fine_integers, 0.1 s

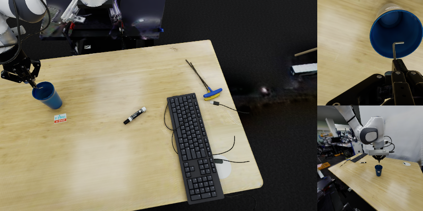R 578 -139 188, 20 6 -98, -43 90 -3, 2. Camera 995 311 820, -45 1 -89, 2 100 1
57779,-13873,18794,-6529,28580,272,218

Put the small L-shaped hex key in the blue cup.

57169,-13458,18678,-6373,28662,674,8
